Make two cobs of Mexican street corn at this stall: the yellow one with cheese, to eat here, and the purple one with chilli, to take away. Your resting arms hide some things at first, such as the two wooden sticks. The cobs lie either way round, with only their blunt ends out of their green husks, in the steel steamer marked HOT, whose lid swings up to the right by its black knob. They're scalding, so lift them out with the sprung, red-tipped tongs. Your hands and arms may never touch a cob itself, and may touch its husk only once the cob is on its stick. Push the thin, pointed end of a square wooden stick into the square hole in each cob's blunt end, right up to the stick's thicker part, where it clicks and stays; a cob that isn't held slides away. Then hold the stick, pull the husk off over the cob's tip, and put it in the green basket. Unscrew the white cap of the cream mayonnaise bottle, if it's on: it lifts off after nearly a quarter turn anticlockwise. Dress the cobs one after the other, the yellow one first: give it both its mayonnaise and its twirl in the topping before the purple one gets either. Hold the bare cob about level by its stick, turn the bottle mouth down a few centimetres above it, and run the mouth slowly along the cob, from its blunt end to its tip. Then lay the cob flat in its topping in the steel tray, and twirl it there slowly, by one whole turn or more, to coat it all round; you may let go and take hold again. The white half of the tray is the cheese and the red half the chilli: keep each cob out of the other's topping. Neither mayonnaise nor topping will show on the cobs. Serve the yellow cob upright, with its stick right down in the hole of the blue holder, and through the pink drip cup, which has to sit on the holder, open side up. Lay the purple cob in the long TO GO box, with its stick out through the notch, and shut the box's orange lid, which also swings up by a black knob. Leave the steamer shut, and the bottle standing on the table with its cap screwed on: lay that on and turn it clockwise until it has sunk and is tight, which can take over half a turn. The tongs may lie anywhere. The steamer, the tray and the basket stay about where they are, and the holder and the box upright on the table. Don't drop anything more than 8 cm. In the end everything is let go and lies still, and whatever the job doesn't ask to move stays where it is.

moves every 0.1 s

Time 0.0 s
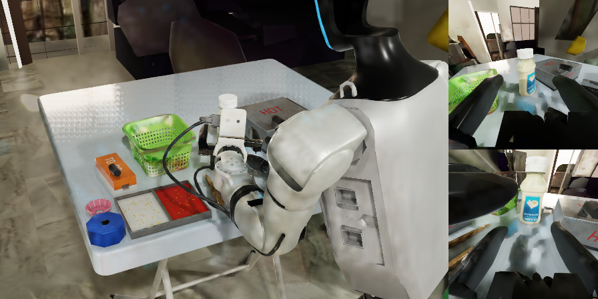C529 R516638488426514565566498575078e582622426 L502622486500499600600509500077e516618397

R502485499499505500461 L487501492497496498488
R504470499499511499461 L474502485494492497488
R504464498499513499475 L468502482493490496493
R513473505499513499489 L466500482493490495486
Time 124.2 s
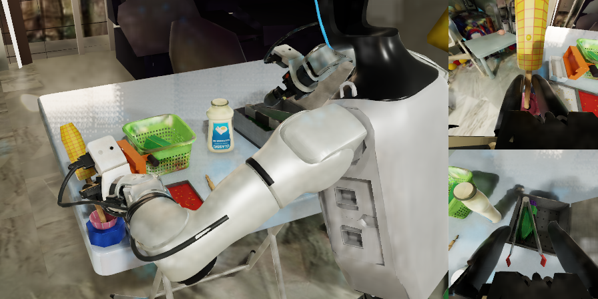C529 R529622515454573552575499567069e587587473 L442626435437539567573500569010e486597363

L500502503501501500491
L503501501505501504491
L504499499508500507491
L506498496510500509491
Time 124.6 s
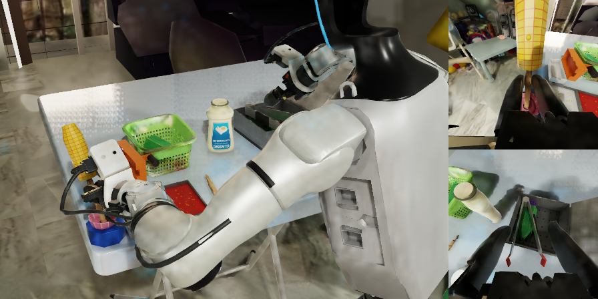C529 R529622515454573552575499567069e587587473 L442626435435533569573500569010e487598362

L506498496510500509491
L506498495510501509491
L504498498506501507491
L504499497506500507491
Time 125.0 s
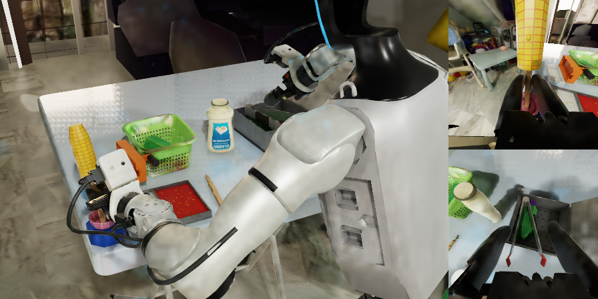C529 R529622515454573552575499567069e587587473 L444625433433519572573499568010e491602361

L506501496508500508491
L508502495509500508491
L507503495509501509491
L507504495509501509491
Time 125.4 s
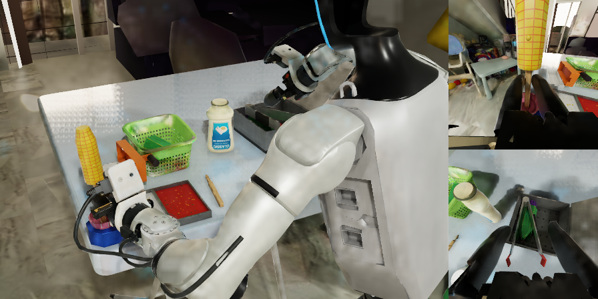C529 R529622515454573552575499567069e587587473 L445625431431502573573499569010e494607361

L505505497506501506491
L503508498502500503491
L502509499
L502509500
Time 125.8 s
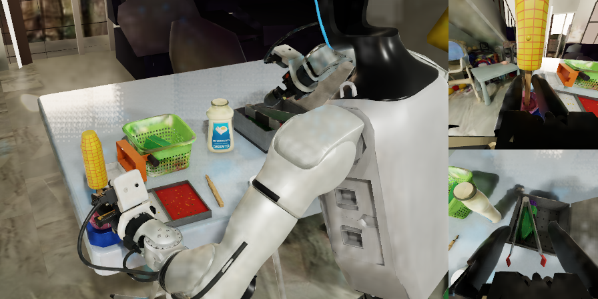C529 R529622515454573552575499567069e587587473 L446626431432496573573500568010e497609363

L502509500
L501511501
L501510501
L502510501
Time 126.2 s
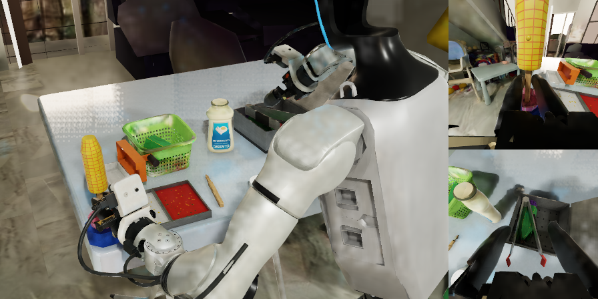C529 R529622515454573552575499567069e587587473 L446628431432496573573500568009e497611364

L502510501
L502510501
L502510501
L503511502
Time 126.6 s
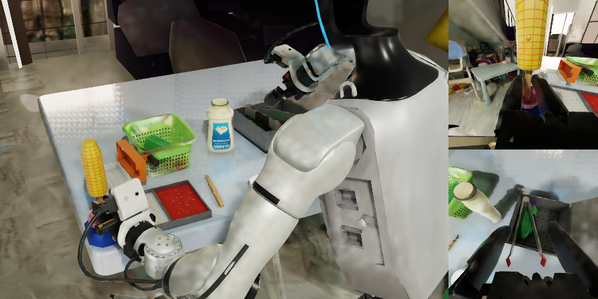C529 R529622515454573552575499567069e587587473 L446630431431496573573500569010e498611365

L503510502
L503507502
L503505502
L503505502
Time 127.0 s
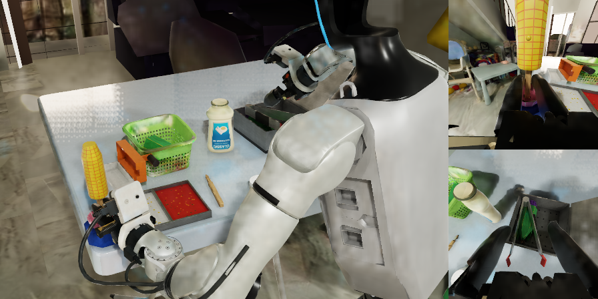C529 R529622515454573552575499567069e587587473 L446631431431495573573500569009e498612366

L503505502
L503505502
L503505502
L503505501
L502504501
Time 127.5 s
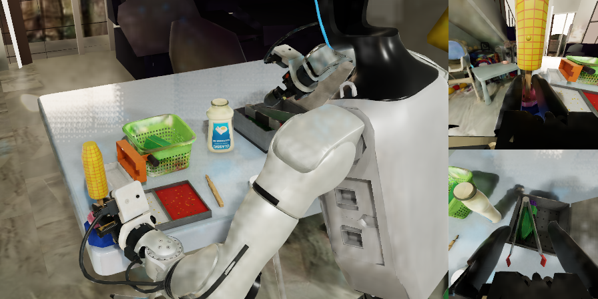C529 R529622515454573552575499567069e587587473 L446631431431495572572500569010e498612366

L502504500
L502504500
L500500500500500500491
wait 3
R497511504 L500500500500500500521
R494522508500499500500 L500500500500500500521
R492528511 L509500489501500500517
R494528512 L517497477
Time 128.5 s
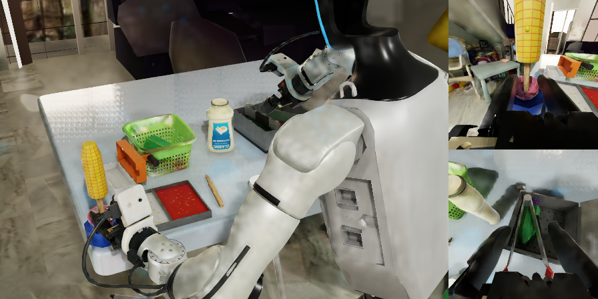C529 R527627517453573551574501567069e584590473 L447633430432497573573500568029e499612365

R497519509 L530494479
R500511505 L537488488503500503500
R500504502 L532488496503501503500
R499502500 L526487512500504501500
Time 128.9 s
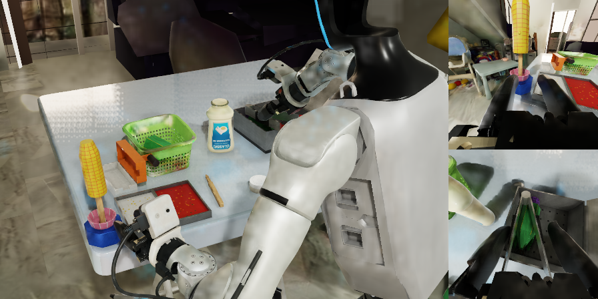C529 R526632519454573551574499567069e582592473 L458633423431498572572499569029e503611356

L522487526496508499500
L524489533493510497500
R499501500501499500460 L526490534492510496495
R499501500501499500460 L527492533492510495495
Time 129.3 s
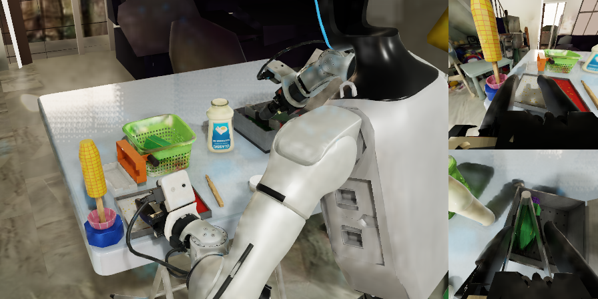C529 R526632519454572551574499567047e582592473 L467629435440506580580502560027e500609358

R499500500500499500460 L525493530492510495500
R500501499500500500463 L527498528492510495500
R501501500500500500473 L530501526491511494500
R501501500500500500479 L528502522493509495500
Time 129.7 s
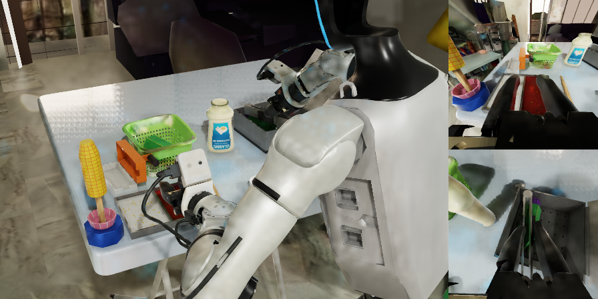C529 R526632519454572551574499568022e582592473 L477629445451518586587503549025e496609362

R500501500500500500479 L531505518492509494500
R501501500500500500479 L534508517492510494500
L532508514493510495500
L534510513493510495500
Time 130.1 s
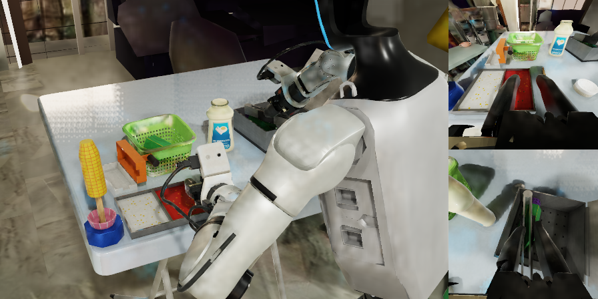C529 R526632520453572552574500567022e582592473 L488632450463529588592501538025e495610366

L535511513493510494500
L535510513493510494500
R500494500 L521505507496506497500
R500488500 L509501503
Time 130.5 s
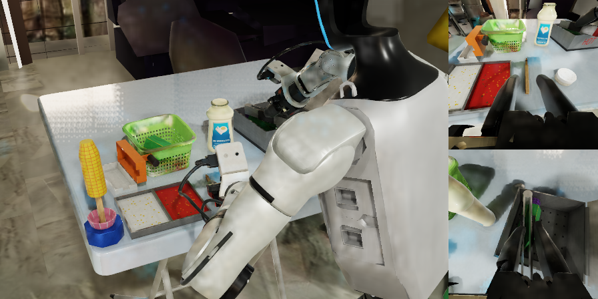C529 R526632519454572551574499568022e583591473 L498636453474538589596499529025e496611370

R505482489500493500490 L501497501
R508476479500486502490 L500495502
R508481474501480503490 L499495502
R504488472500478504490 L500495502
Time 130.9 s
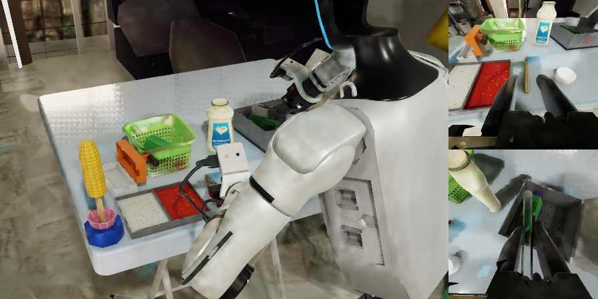C529 R531629514450574545565498576022e589587472 L498636453474539588596499529025e496611370

R503493475501477505490 L500496501
R504492478503478505490 L500496501
R504492478503477506490 L499497501
R504492478503477506490
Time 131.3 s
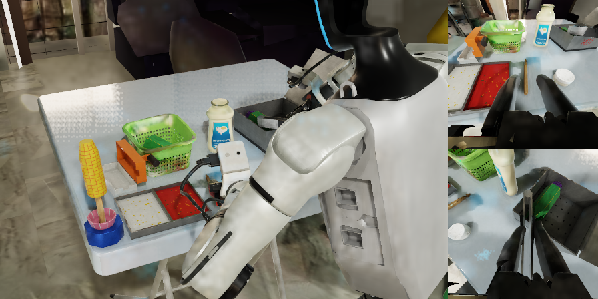C529 R536630505440574530544500590022e598581468 L498635454474538589596499528025e496611370

R502492476502477506490
R502494472501476506490
R501498471499475506490e510500492
R502500478501476506490e507506494
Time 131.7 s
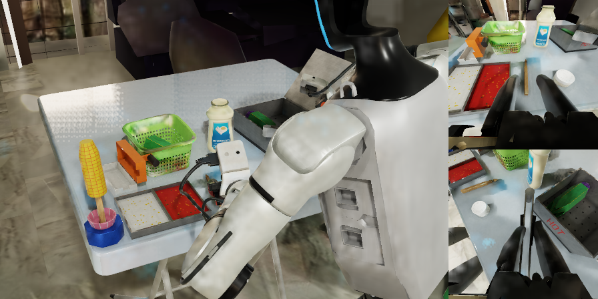C529 R539631494431571509515502599022e602578465 L498635454474537589596499529025e496611370

R502508490503478504490
R504517494503479503490
R503517496501486501490
R505519497500489499490
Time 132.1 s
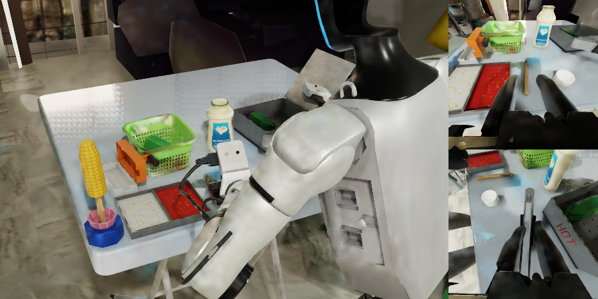C529 R540635492427568496494500600022e602583464 L498635454474537589596499529025e496611370

R503516498500491500490
R502516499500492501490
R504514499500493500490
R502508500501495500490
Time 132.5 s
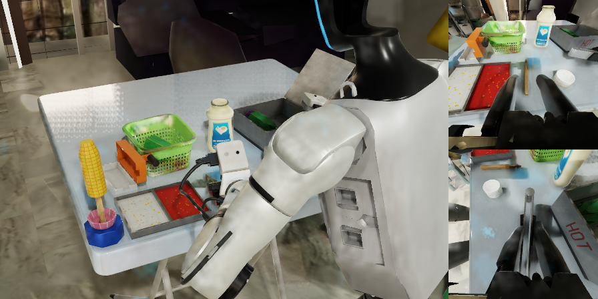C529 R540641491428569488484500599022e600589465 L498635454474537589596499529025e496611370

R501507501
R500507500
R500507500
R500507501500499501490
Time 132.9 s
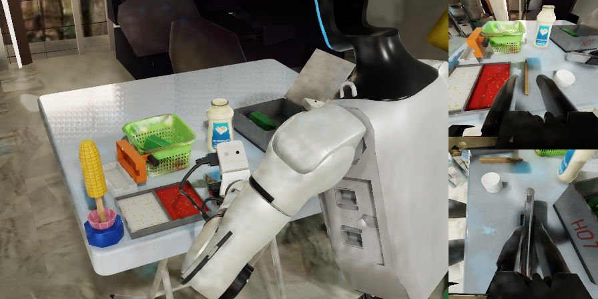C529 R541644491429569487482500598022e599591465 L498635454474537589596499529025e496611370

R499505501
R499503501
hold
hold
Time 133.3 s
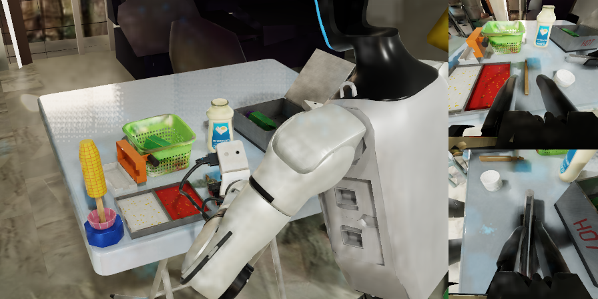C529 R541645491428568487481499598022e598592465 L498635454474537589596499529025e496611370

hold
hold
hold
hold
hold
